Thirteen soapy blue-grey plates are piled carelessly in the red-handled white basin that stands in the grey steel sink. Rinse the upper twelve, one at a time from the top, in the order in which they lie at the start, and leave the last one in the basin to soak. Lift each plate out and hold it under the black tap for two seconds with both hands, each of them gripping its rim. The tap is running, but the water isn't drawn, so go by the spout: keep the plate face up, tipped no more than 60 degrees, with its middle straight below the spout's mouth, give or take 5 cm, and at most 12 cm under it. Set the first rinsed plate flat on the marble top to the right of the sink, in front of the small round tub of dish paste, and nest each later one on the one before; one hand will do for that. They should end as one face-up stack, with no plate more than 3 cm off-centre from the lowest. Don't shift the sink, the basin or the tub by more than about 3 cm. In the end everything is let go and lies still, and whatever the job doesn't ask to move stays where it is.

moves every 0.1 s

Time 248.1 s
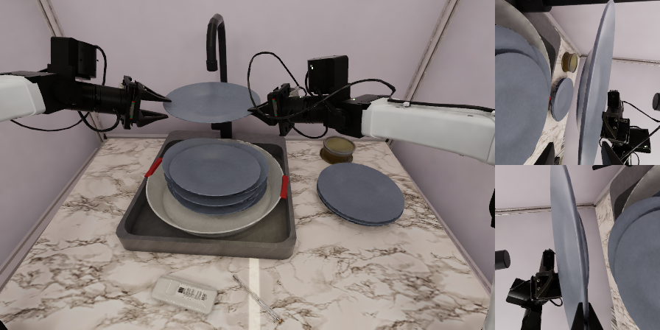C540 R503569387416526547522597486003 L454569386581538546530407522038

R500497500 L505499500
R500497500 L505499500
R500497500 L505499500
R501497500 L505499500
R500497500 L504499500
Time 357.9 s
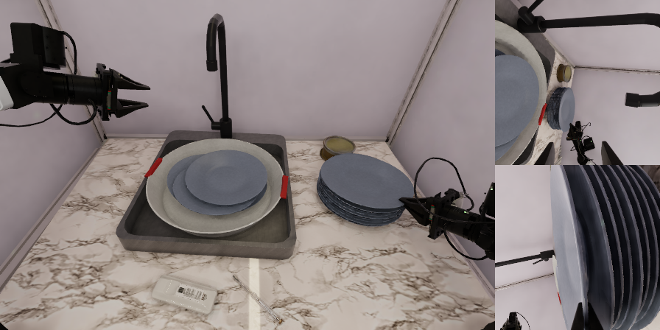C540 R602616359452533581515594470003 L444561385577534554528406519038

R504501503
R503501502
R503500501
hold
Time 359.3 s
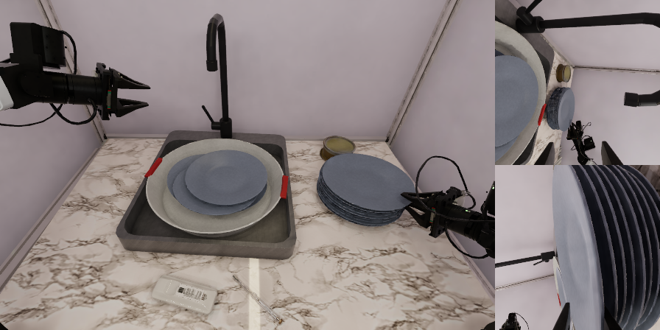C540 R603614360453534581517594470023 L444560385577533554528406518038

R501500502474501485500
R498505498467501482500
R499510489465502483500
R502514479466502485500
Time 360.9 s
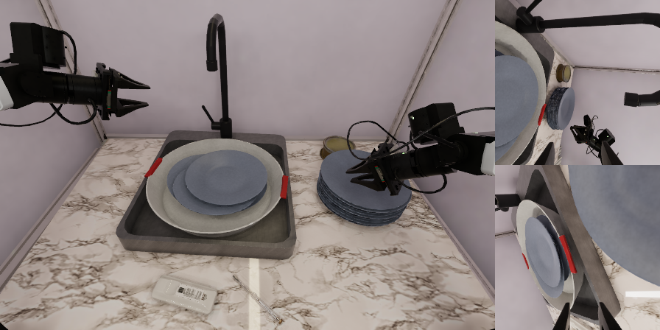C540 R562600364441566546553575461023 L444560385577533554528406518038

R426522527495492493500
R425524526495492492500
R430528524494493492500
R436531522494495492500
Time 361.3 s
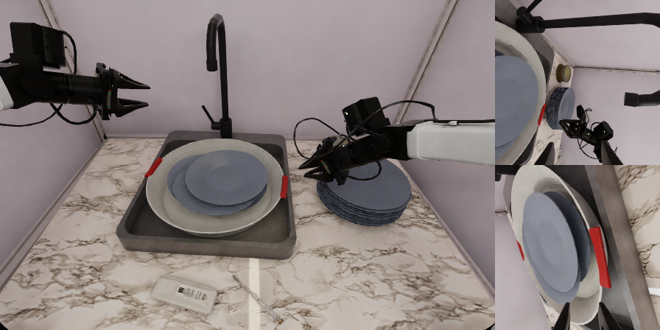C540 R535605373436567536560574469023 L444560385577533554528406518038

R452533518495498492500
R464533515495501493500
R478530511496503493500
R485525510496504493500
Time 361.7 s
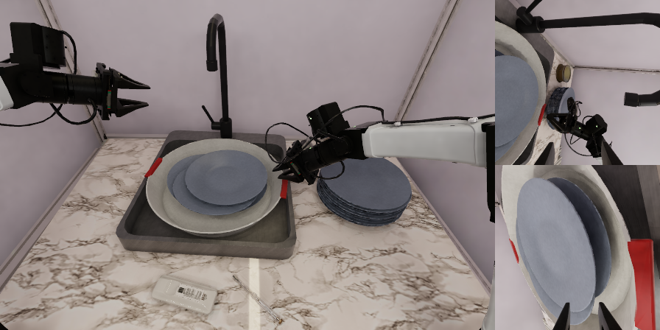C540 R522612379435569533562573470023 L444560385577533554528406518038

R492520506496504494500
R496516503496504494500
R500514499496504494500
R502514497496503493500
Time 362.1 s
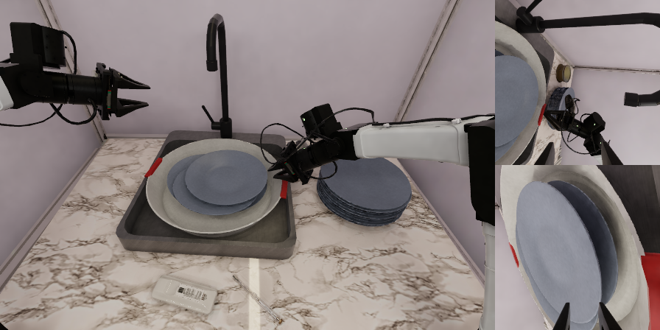C540 R519613381435568533561573470023 L444560385577533554528406518038

R502514496496503493500
R503514496496503493500
R503514496496503493500
R503514496496503493500
R503513495496502494500
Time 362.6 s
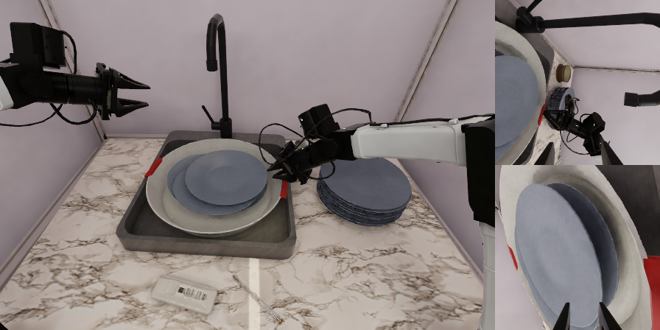C540 R519614381437569535563572470023 L444560385577533554528406518038

R504512494495502495500
R505509495496501496500
R505505497497501498500
R502502498
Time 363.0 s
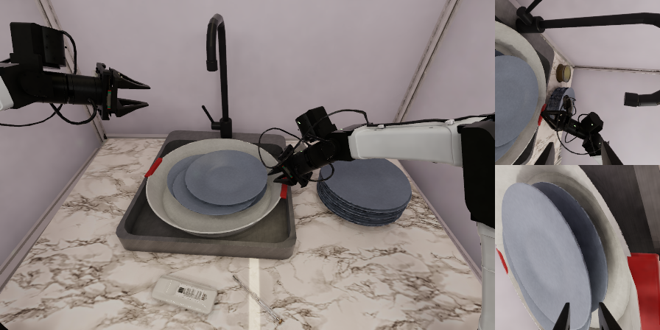C540 R520616380440573533565568466023 L444560385577533554528406518038

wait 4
R499500500
R498501500
R495504500500499500500
R493508500499498500500
R490511500
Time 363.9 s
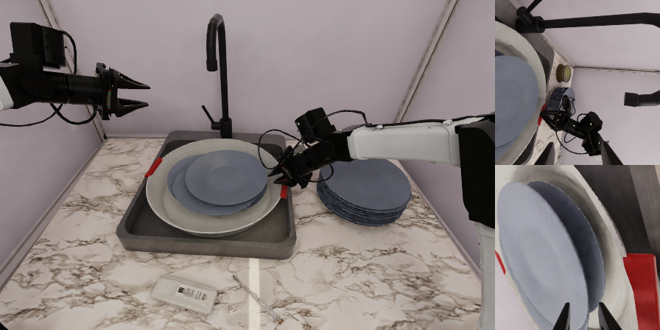C540 R520618380441574532565567465023 L444560385577533554528406518038

R487513500499497499500
R485511499499497499500
R483509500500497500500
R485508499500497500500
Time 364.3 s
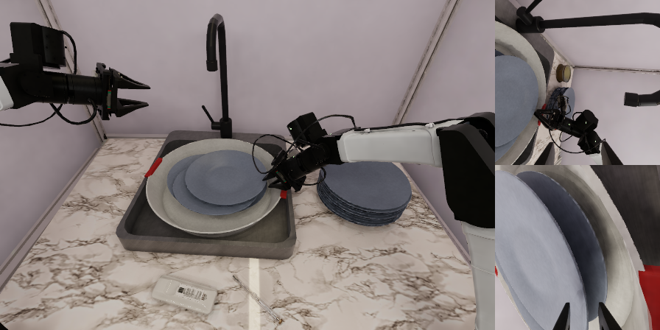C540 R516622380441575529567566466023 L444560385577533554528406518038

R487509498
R489506499500498500500
R491504500
R493500501
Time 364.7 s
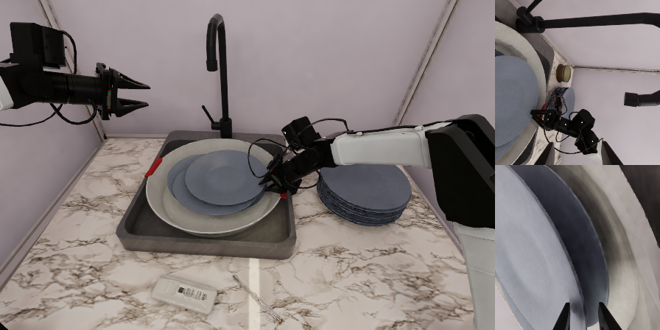C540 R514625379441576527568565466023 L444560385577533554528406518038

R495499502
R496498502
R496498501
R496499501
R496499501
R496499501
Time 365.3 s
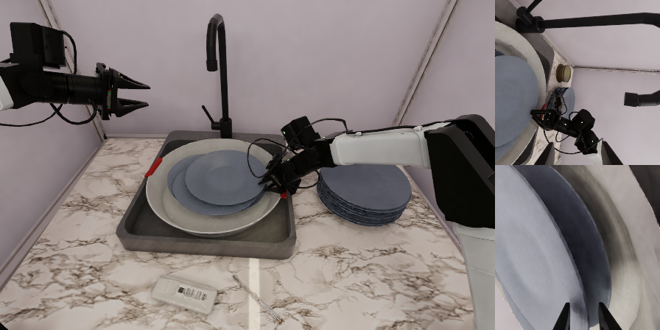C540 R513625379441576527568565466023 L444560385577533554528406518038

R497499501
R498499501
R499499501
hold
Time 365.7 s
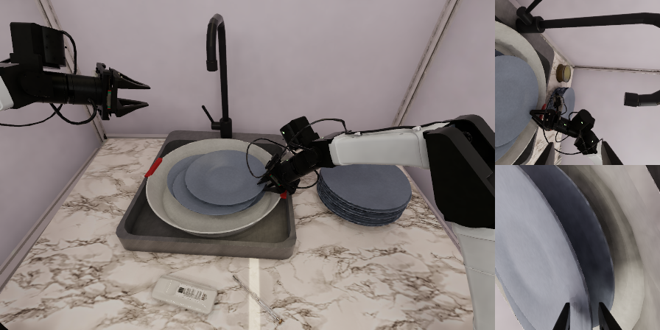C540 R513624379440575528568566467023 L444560385577533554528406518038

hold
hold
hold
hold
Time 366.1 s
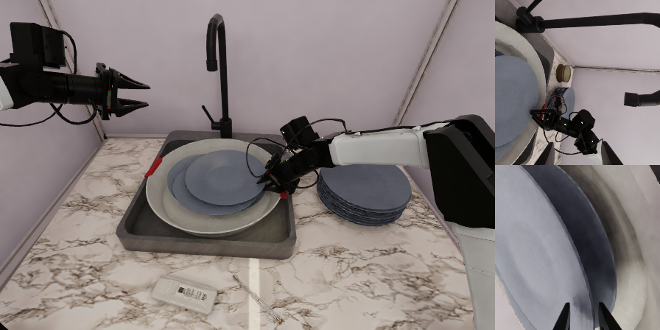C540 R512624379440575528568566467023 L444560385577533554528406518038

R500501500500499500476
R500501500500499500476
R500500500500500500487
R502502499499500499488
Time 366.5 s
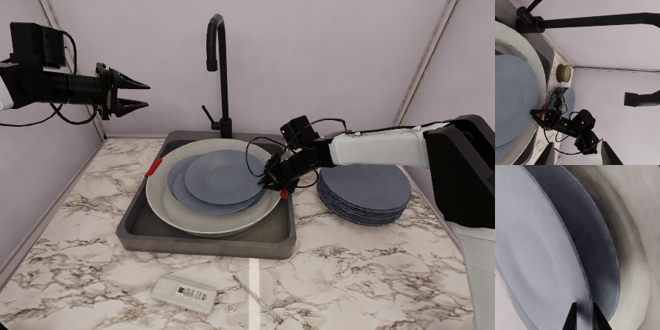C540 R512624380439574528567567468013 L444560385577533554528406518038

R502503498499500499488
R502499498500500501490
R502495499501500503490
R501485499504500509490
R501475499507500515490
R502463498510500520490
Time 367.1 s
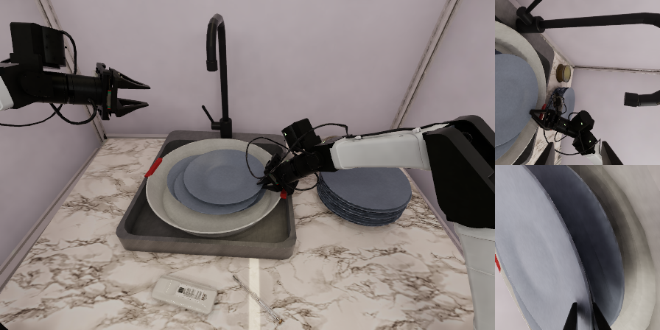C540 R511623380435570531563572470011 L444560385577533554528406518038

R500449497512499525490
R499434500514500527490
R497425503514501528493
R492412510514502526494
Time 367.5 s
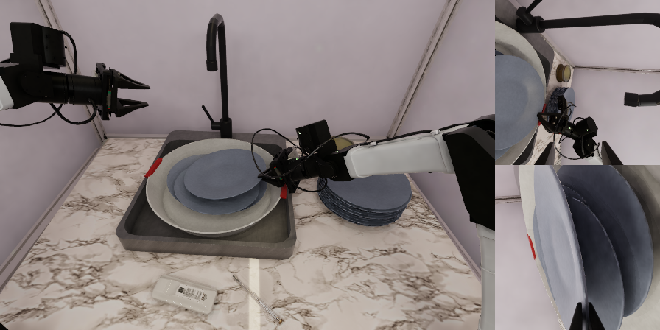C540 R511614379423553536547585476004 L444560385577533554528406518038

R488400514514503523500
R486392516513503521500
R481373520517503522500
R482364521520503522500
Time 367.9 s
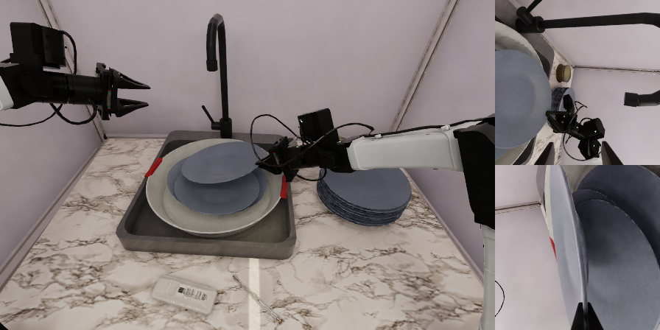C540 R508603383421547540538588472003 L444560385577533554528406518038

R484365517521503521498
R489381508518501517498
R494396501516500514498
R497409497515499512498
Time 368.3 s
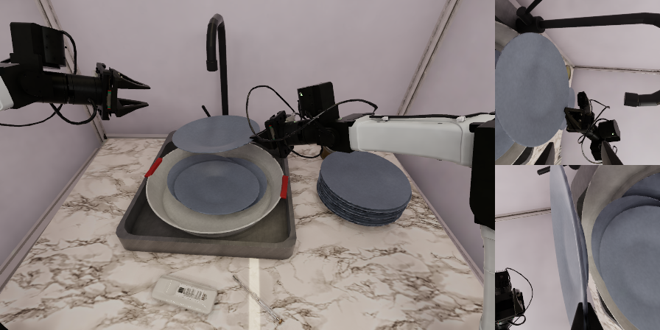C540 R505588388420540544531591474003 L444560385577533554528406518038

R499416496515499512498
R499420496516499512498
R499419496517499512498
R498417497518499513498
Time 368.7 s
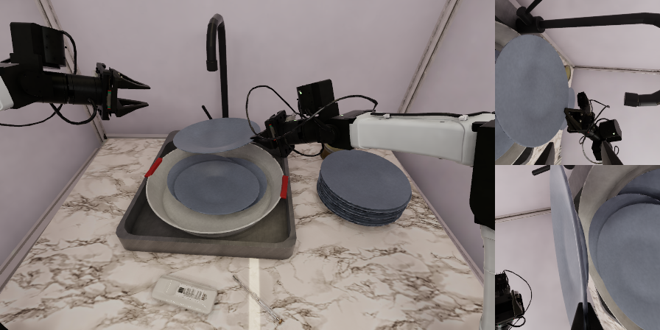C540 R505589387421543543533590471003 L444560385577533554528406518038

R498416498519499513498
R497415498519499514498
R497414498520498514498
R497417498519498513498
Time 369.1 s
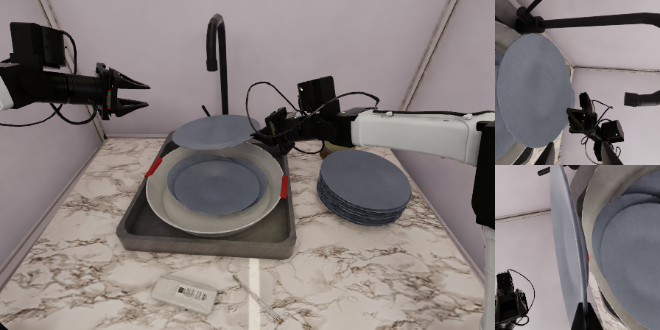C540 R505585387420540544531591473003 L444560385577533554528406518038

R498426497518498512498
R498443498515498510498
R498466499510498507498
R497489501505499504498
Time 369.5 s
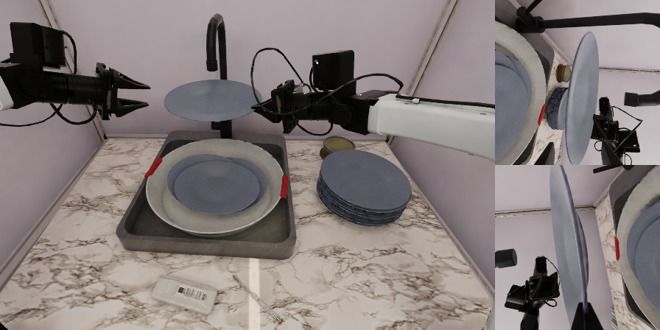C540 R505566386416526548522597487003 L444560385577533554528406518038

R497505503
R498512503
R499514503
R499515503
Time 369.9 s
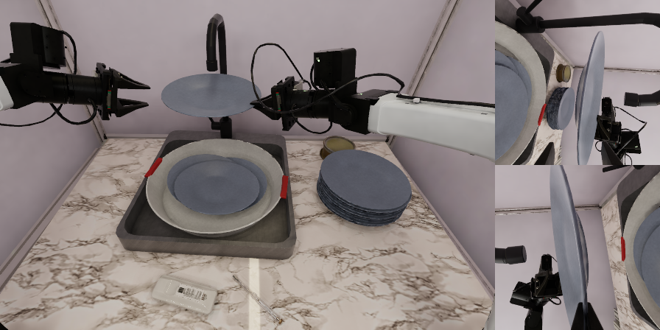C540 R505564386415523548520597489003 L444560385577533554528406518038

R499515503
R499516503497500498498
R499516503497500498498
R499516502497500498498
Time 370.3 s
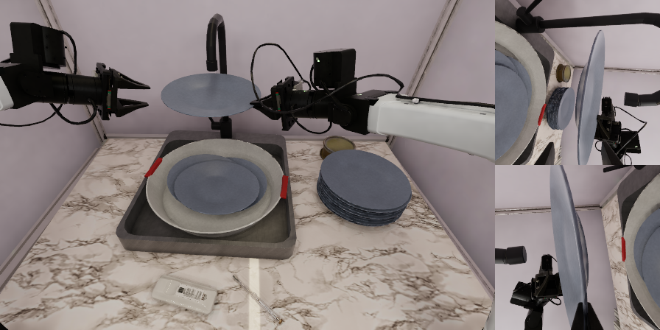C540 R505565387415523548520597489003 L444560385577533554528406518038

R500514502498500498498
R500510501
R501503500
R501498500
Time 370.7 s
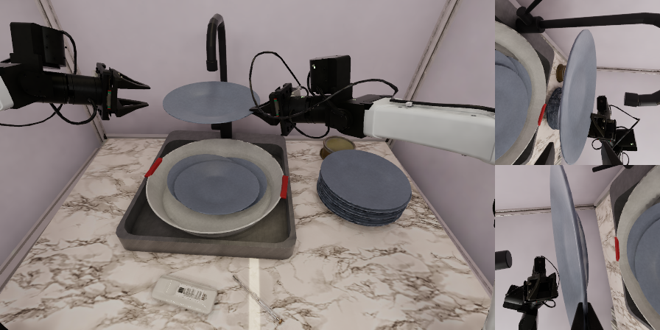C540 R504568387416526547522597487003 L444560385577533554528406518038

R501497500
R501497500
R501497500
R501497500
R501497500
R501497500
R501497500
R501497500
R501497500 L501501500
R501497500 L503502500
R501497500 L507504501499502500500
R501497500 L509507501
R501497500 L516511502497504500500
R500497500 L521513501497505500500
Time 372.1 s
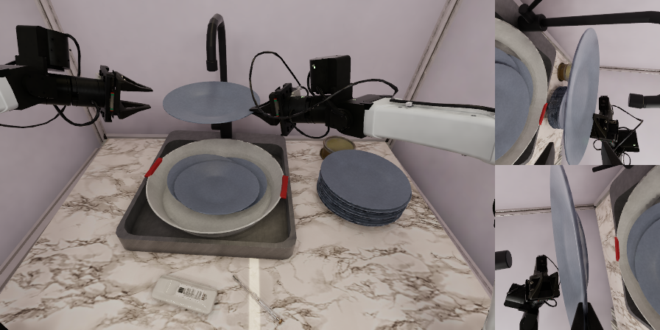C540 R504568387416526547522597487003 L445563386578535553529406520038

R500497499 L525513501497506500500
R500497499 L525511501498506500500
R501497500 L522506501499505500500
R501497500 L519502501500504500500
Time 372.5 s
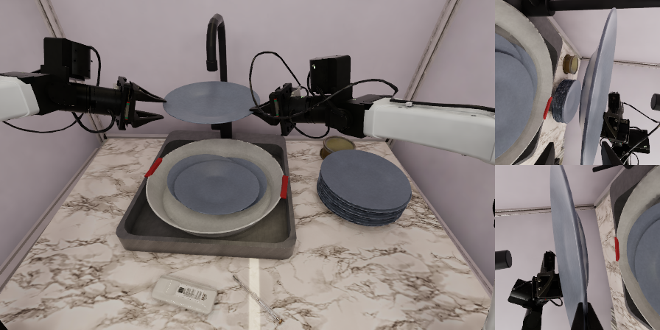C540 R504568387416526547522597487003 L452569386580538547530408523038

R500497500 L515497501501503500500
R500498499 L512494502502503499500
R500498499 L509492502502502499500
R500498500 L506492502
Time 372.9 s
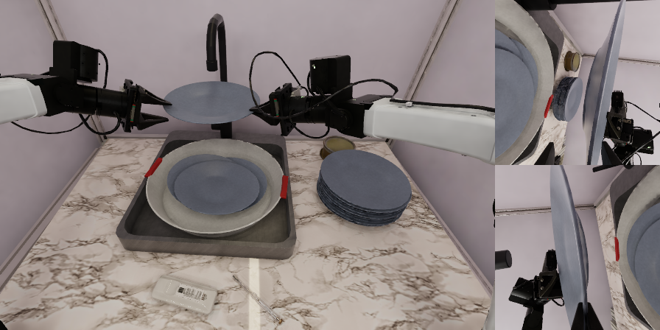C540 R504568387416526547522597487003 L454571386581539545531408524038

R500498500 L506491501
R500498499 L506490501503501499500
R500498500 L506490500503501499500
R500498500 L506490501503501499500
R500498500 L505490501503501499500
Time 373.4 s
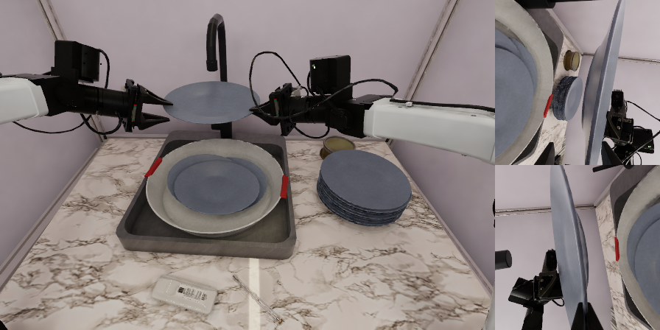C540 R504568387416526547522597487003 L455570386581538544531408523038

R500498500 L503492501
R500498500 L501496501
R500498500
R500498500
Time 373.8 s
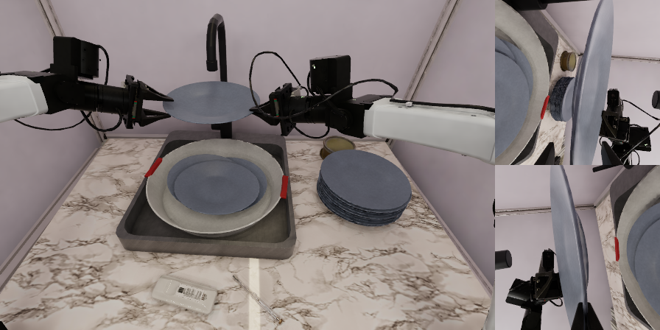C540 R504568387416526547522597487003 L455568386581537545531407520038

R500498500
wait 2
R501498500
R500498500
R500498500
L499501500500500499462
R501498500 L500501500501500498462
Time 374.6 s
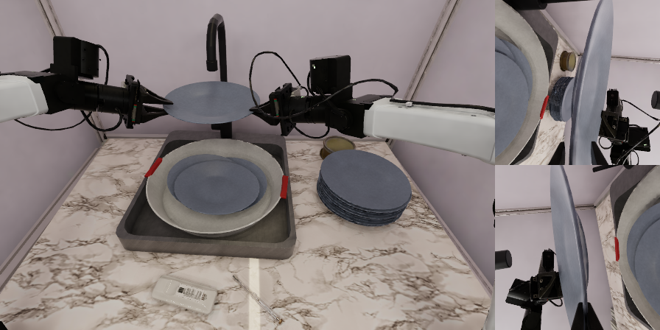C540 R504568387416525548522597487003 L455568387581536545530407521012

L500501500502500496479
L500503499502500495500
R499500498 L499502498502500496500
R498498498 L498499497502500496500
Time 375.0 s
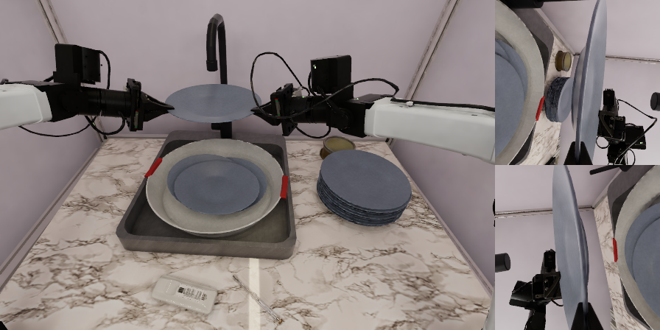C540 R505569387416527548523596486003 L456569387583532546526405520003

R497496498 L497496497502500498498
R497496498 L497496497
R497496498 L497496496
R497496498 L497496496
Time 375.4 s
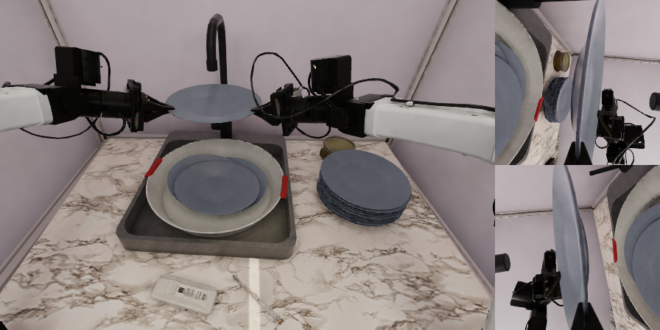C540 R505569388417527548523596486003 L456570387583531546524405519003

R497496498 L497496496
R498496498 L497496496
R498496499 L498496497
R499497499 L499497498
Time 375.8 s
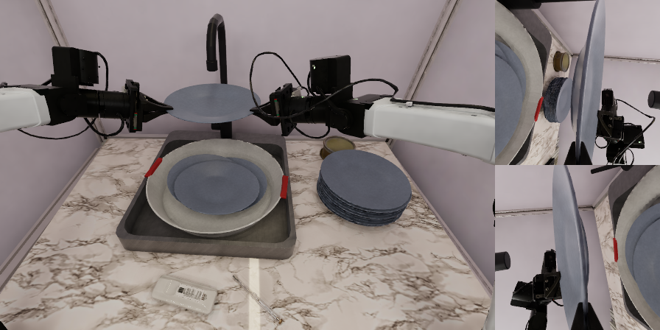C540 R505569387416526548523596487003 L455569387583530546524405518003

R500497500 L500497499
R500498500 L500498499
hold
hold
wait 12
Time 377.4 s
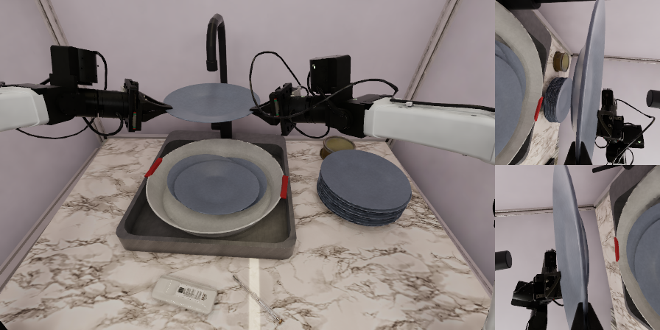C540 R504568387416526548522597487003 L455569387583530547524405518003

L500499500501501500522
L500499500501501500522
L496497500501499500518
R502501502 L491495502502497501500
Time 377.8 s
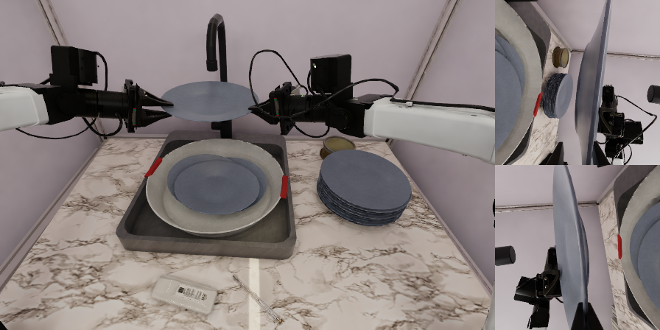C540 R504567386414524546521597488003 L456569385585530544524405519023

R509504501499504499498 L477488500503494503500
R516505499498505498498 L465482498504492505500
R532507494498507498498 L462494486501485508500
R546512490497509498498 L467509474499480510500
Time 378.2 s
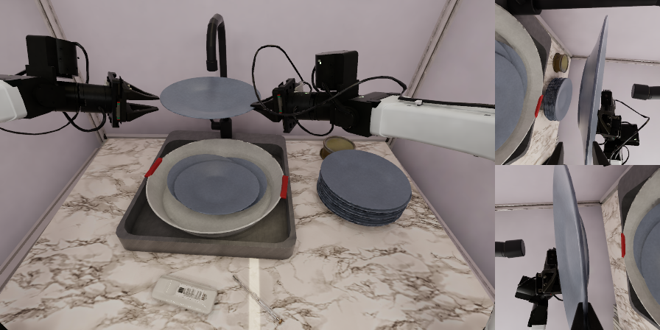C540 R506564383414522547520597490003 L448563382581531550525405519023

R566520485496513497498 L488537466494478511500
R581524486496515497498 L503560466489477511500
R589527484495517497498 L514572473487477511500
R591528482495517497498 L515575478488475510500
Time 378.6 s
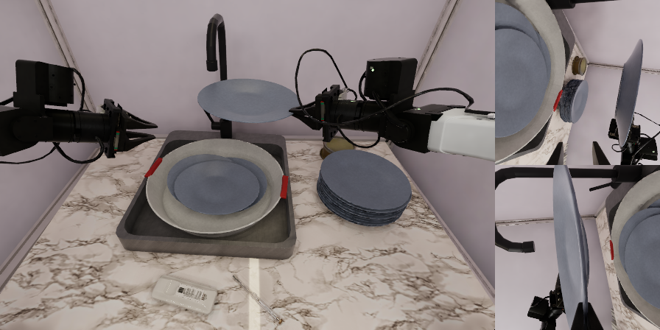C540 R530564377421523557518597487003 L451577366570544556531410531023

R588529480495515497498 L511570481490473510500
R586532478495514496498 L509562481493471509500
R584535477494512496498 L508557483495471508500
R584539476492512496498 L506557484495471507500
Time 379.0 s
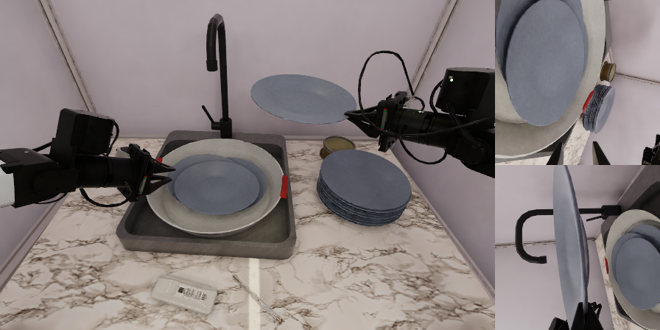C540 R559561370432518571515598489003 L460596354557557559535418545023

R583546474489511496498 L500556492497474506500
R582553473487511496498 L494553499499476505500
R578565474484510497498 L490545507501481503500
R575575474482509498498 L489540510502485502500
